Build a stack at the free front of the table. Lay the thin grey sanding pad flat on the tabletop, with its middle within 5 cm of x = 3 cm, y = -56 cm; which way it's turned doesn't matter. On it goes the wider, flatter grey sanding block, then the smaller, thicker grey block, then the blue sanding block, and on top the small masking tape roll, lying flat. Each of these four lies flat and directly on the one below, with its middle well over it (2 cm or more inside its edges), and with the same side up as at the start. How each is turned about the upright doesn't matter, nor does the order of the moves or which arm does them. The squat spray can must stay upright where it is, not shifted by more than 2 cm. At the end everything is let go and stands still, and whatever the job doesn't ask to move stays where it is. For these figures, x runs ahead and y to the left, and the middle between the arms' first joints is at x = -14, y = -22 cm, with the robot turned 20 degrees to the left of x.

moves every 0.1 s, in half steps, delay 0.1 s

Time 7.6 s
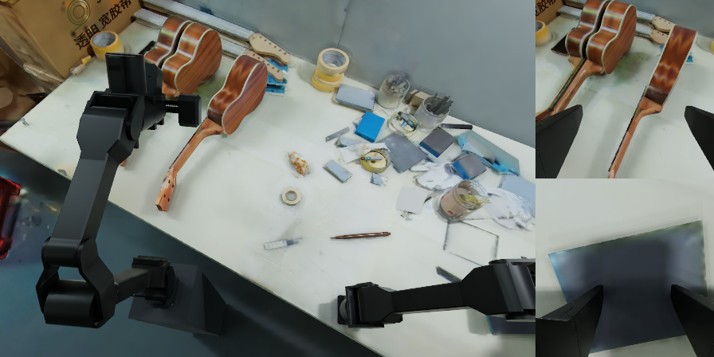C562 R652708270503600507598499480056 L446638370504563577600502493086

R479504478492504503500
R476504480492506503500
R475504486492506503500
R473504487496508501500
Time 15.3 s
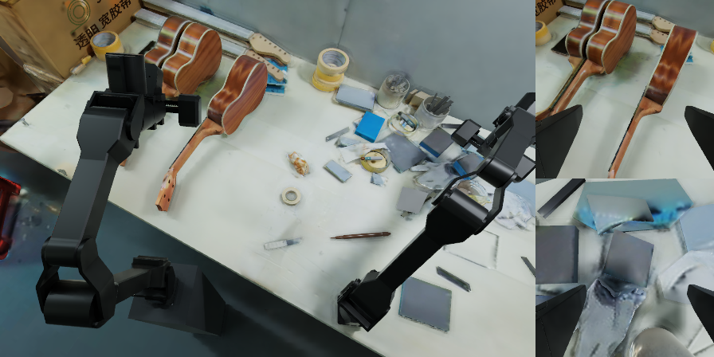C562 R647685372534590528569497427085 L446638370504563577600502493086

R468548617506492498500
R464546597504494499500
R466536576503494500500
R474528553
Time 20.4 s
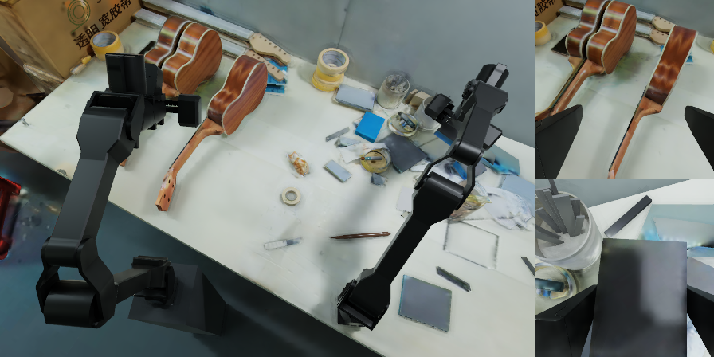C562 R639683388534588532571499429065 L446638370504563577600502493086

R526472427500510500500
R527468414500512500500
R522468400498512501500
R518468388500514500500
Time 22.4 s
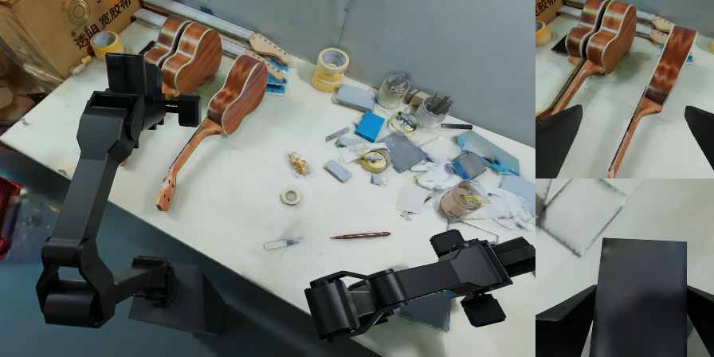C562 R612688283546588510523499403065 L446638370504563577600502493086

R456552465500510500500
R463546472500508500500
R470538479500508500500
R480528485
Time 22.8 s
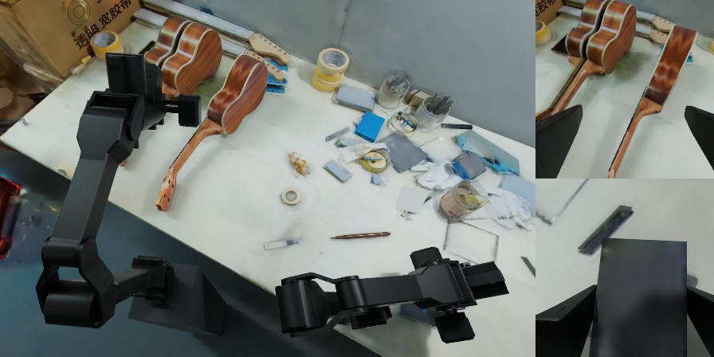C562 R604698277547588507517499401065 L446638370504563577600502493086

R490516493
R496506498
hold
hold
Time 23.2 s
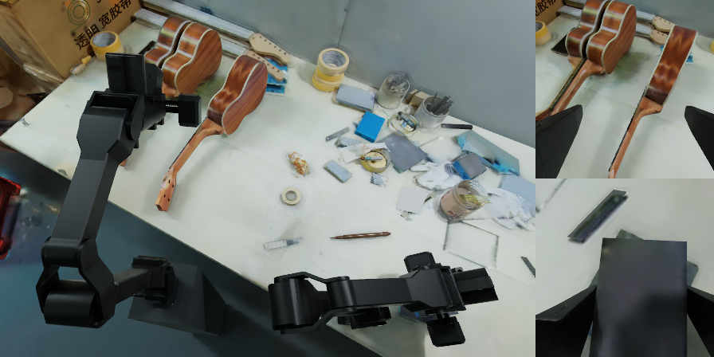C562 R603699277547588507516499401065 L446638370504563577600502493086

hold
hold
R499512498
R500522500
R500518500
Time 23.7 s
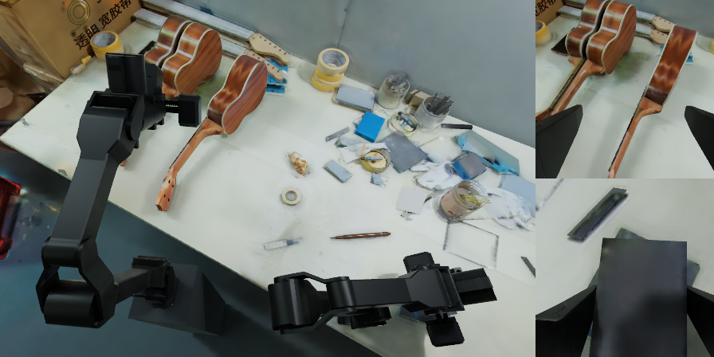C562 R603702276547588507516499401065 L446638370504563577600502493086

R500514500
R502516499
R501514502
R501510502
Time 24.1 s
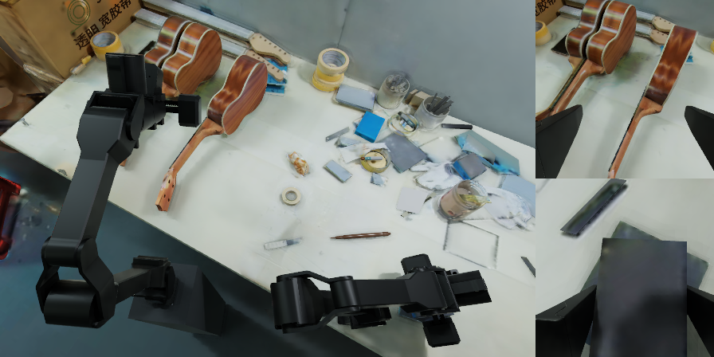C562 R603704276547588507516499401065 L446638370504563577600502493086

R500506500500502500522
R500502500500502500522
R500500500500500500514
hold
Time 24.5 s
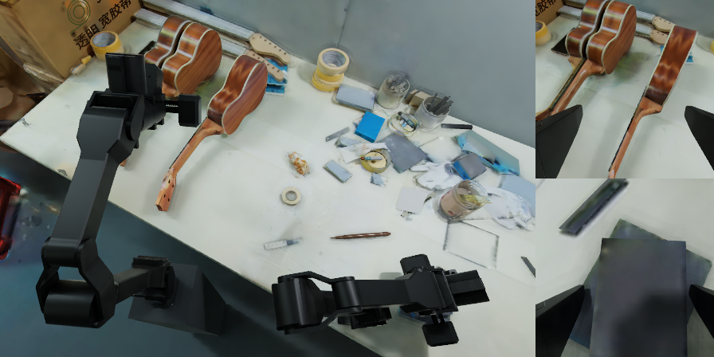C562 R603705277547588507515499401087 L446638370504563577600502493086

R500488500
R500476500
R500470500
R500470500
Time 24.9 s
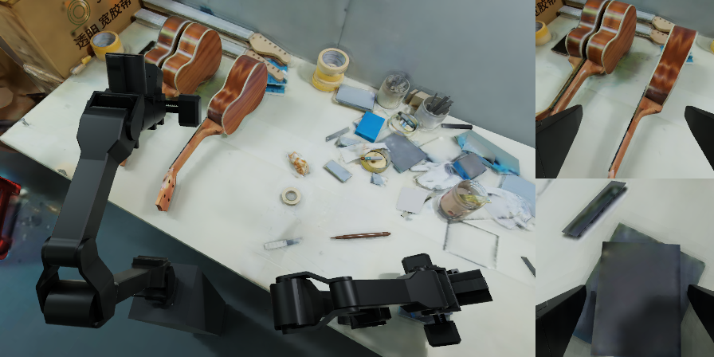C562 R603702276547588506515499401086 L446638370504563577600502493086

R498470501
R498470501
R500482500
R500494500
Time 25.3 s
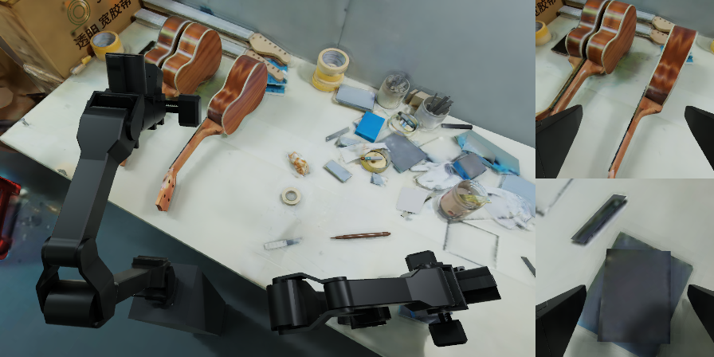C562 R603696276547588507515499401086 L446638370504563577600502493086

hold
hold
R504496502
R509488506
R517478510501498502500
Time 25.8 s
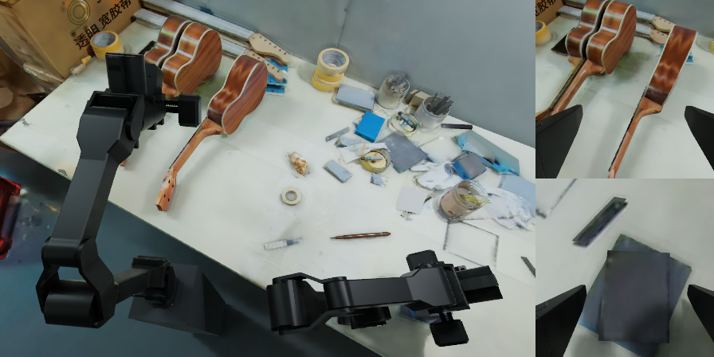C562 R603696277547588507516499401086 L446638370504563577600502493086

R528466515501496502500
R537458520500494503500
R545452529500494503500
R553448536501494502500
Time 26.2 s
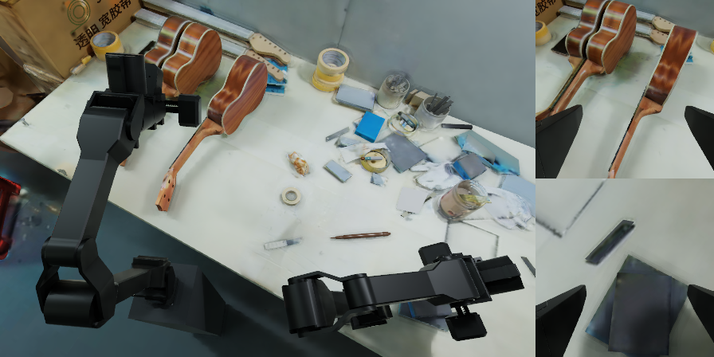C562 R610688281545589509520500402086 L446638370504563577600502493086

R563446543500492500500
R570448553500492503500
R577450563500492503500
R581456575501490502500
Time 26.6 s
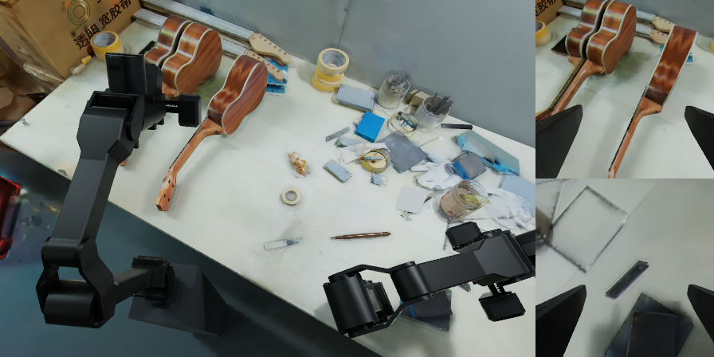C562 R624677291544589511525500403086 L446638370504563577600502493086

R583464585500490503500
R583472595500490503500
R582480604500490500500
R578494612500490500500
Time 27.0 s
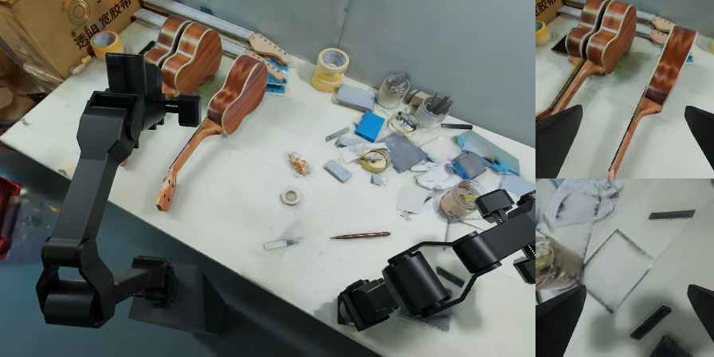C562 R641672310542590514532500405086 L446638370504563577600502493086

R571506616500490503500
R563516622500490503500
R551526623500488503500
R540536621498490501500
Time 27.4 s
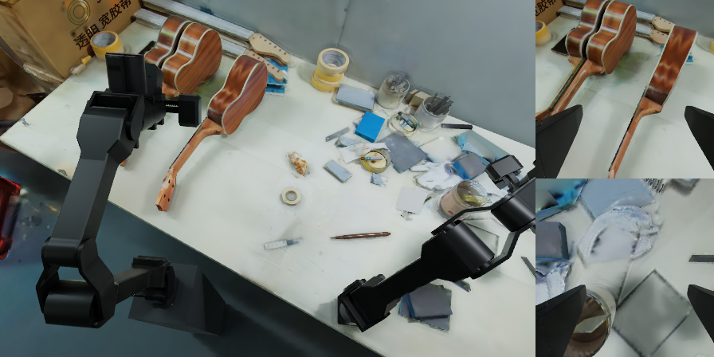C562 R654676334539591517539500408086 L446638370504563577600502493086

R531542618500490500500
R523546611500492500500
R512548602498492501500
R505546593498494501500
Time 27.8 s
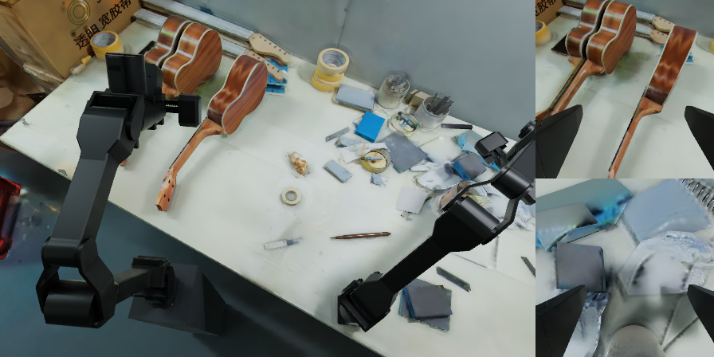C562 R659685356537591518545499411086 L446638370504563577600502493086

R498548580500494503500
R497542564501494502500
R495534551
R497526537
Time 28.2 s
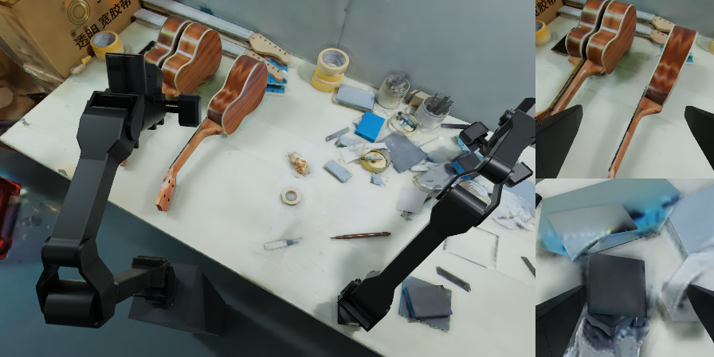C562 R658694370536591520549500413086 L446638370504563577600502493086

R496514522500498500500
R497508507
hold
hold
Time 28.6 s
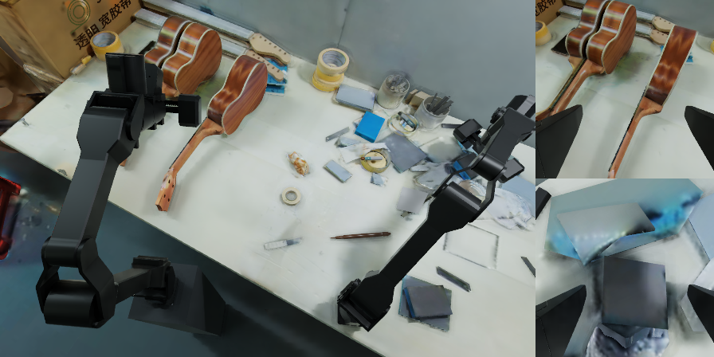C562 R658696373536591520549500413086 L446638370504563577600502493086

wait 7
R500512503
R501522502
R498530501
R500520500
R500518500
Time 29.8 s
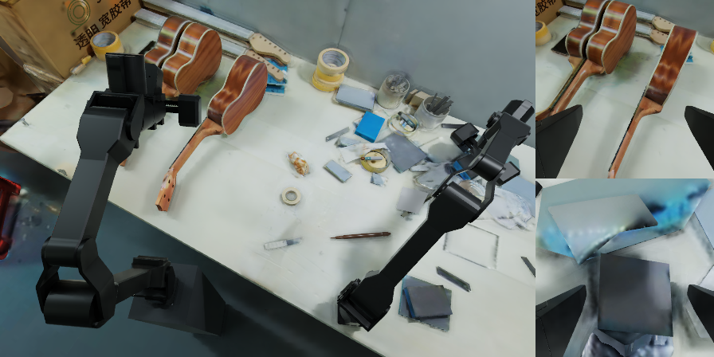C562 R657701373535591519549500413086 L446638370504563577600502493086

R501518502
R501516502
R501514502
R501516502
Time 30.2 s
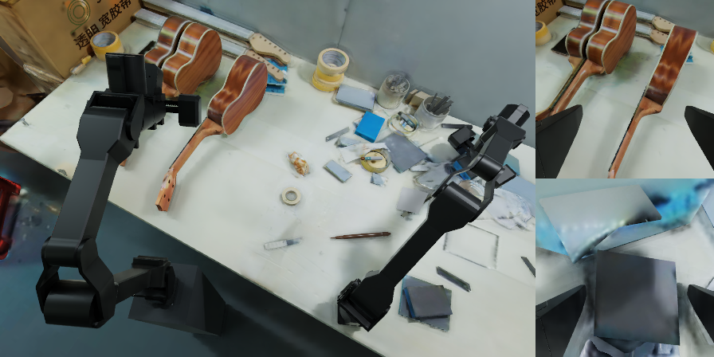C562 R658704373536591520549500413086 L446638370504563577600502493086

R500518500
R500512500
R500508500
R500504500500502500494
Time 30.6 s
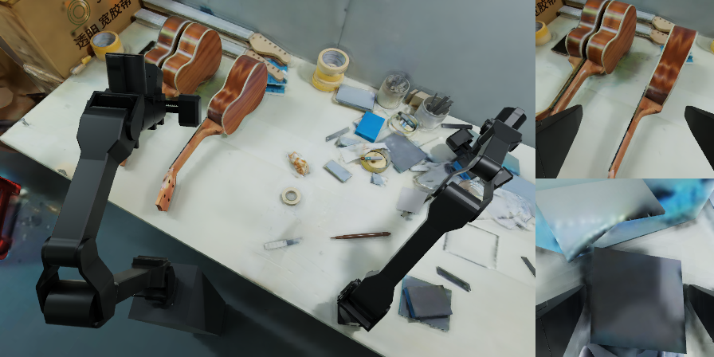C562 R658707373536591520549500413086 L446638370504563577600502493086

R500502500500502500494
R500498503500500500488
R500498500500500500488
R500488500500500500488
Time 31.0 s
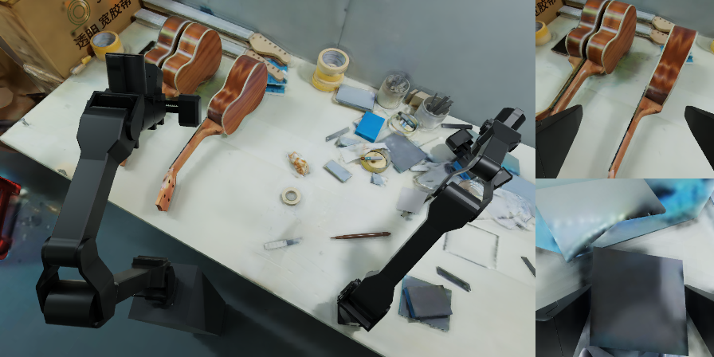C562 R658707373536591519549500413066 L446638370504563577600502493086

R499476498500502500488
R500468500500500500494
R500468500500500500488
R500468500500500500494
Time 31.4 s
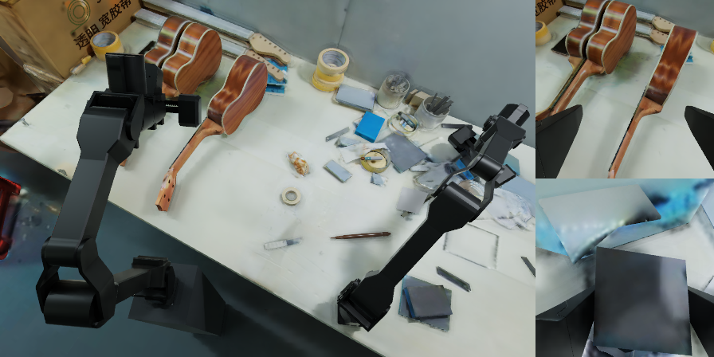C562 R658702373535592519548499412063 L446638370504563577600502493086

R500470500502500499494
R500482500502500499494
R501492502500500500504
hold
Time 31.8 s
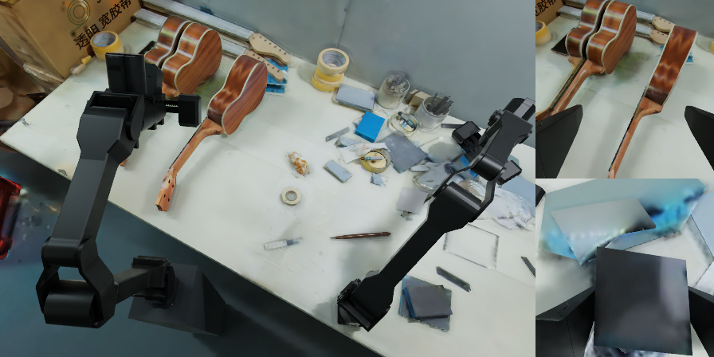C562 R658698373536591519548500412063 L446638370504563577600502493086

hold
hold
hold
R513490473500504500500
R544468407500516500500
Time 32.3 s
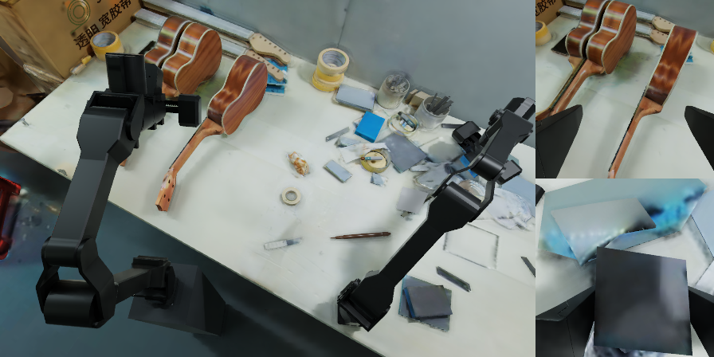C562 R658698372535592519548499412063 L446638370504563577600502493086

R572444330499528498500
R573434283499536498500
R547444294500534500500
R519464361500524500500
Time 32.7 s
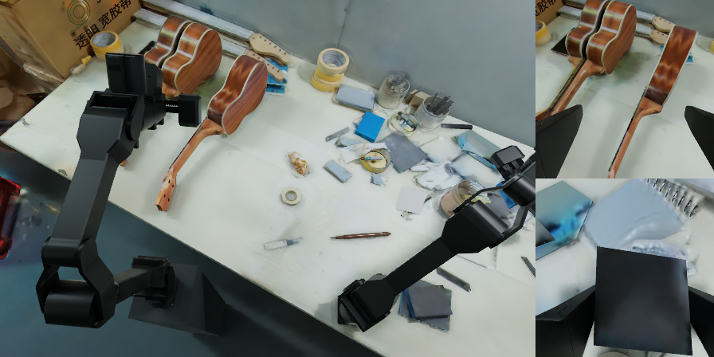C562 R671686333539591510527499404063 L446638370504563577600502493086

R504486443500510500500
R499498491
hold
hold
